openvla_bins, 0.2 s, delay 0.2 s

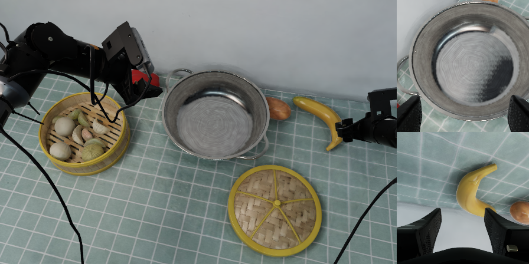R 383 -17 832, -11 -13 99, -99 13 -9, 61. L -97 -108 667, 63 8 78, 38 84 -39, 62. Camera 793, 0 -50 -87

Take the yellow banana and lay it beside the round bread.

128 128 129 128 128 128 158 128 128 128 128 128 128 160
